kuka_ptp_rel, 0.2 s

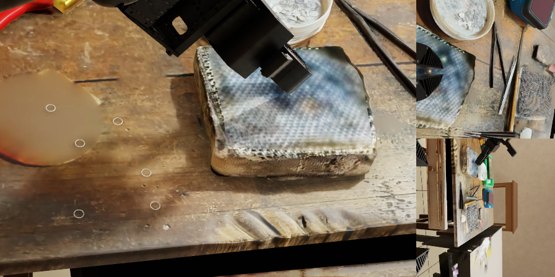R joints 21 -30 -95 -146 -51 77 66, 264 -445 230, 89 37 -25, 38 -93 -1, 94. L joints 80 164 87 -59 89 52 -6, 670 -14 62, 45 -46 -76, -73 -69 -1, 7. Camera 1 -2 708, 66 5 -75, 23 -96 14

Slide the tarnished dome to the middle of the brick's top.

L: PTP_REL {A1 0.19, A2 0.07, A3 0.40, A4 0.14, A5 -0.20, A6 0.20, A7 0.19}
L: GRIP(3.6)
